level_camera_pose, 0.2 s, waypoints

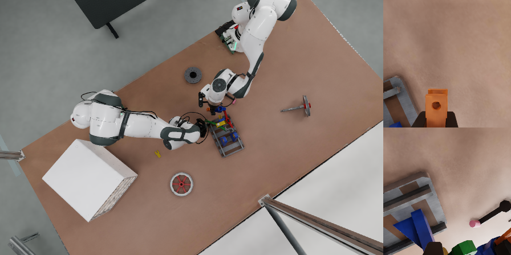R 92 1360 270, 65 63 42, -22 -38 90, 0. L 116 1347 369, -3 100 -6, -1 6 100, 18. Camera 1466, -1 98 18, 100 1 0
R523840317565563542478462590000 L529837342497600494499506600018

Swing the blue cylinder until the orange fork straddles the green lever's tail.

R526840322565561544476462589000 L530837342496600497499503600000
